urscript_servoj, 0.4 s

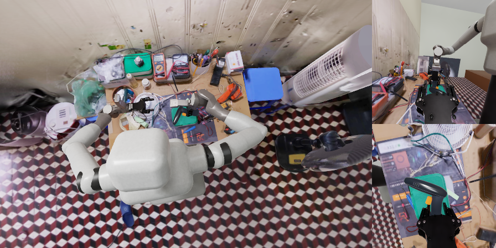R joints 20 55 -51 -109 -4 48 53, 313 -190 92, 6 23 -97, 97 -24 0, 42. L joints -42 32 88 -55 -85 -40 -79, 353 16 233, -13 -96 23, -98 16 12, 58. Camera 2 -115 1295, 19 -4 -98, -19 -98 0
servoj([0.3496, 0.9639, -0.8945, -1.9045, -0.0707, 0.8417, 0.9327]) # right
rq_move(104) # right
servoj([-0.7280, 0.5648, 1.5326, -0.9628, -1.4799, -0.6938, -1.3829]) # left
rq_move(45) # left

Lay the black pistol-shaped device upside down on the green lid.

servoj([0.3410, 0.9516, -0.9001, -1.8791, -0.0746, 0.8253, 0.9196]) # right
rq_move(255) # right
rq_move(43) # left
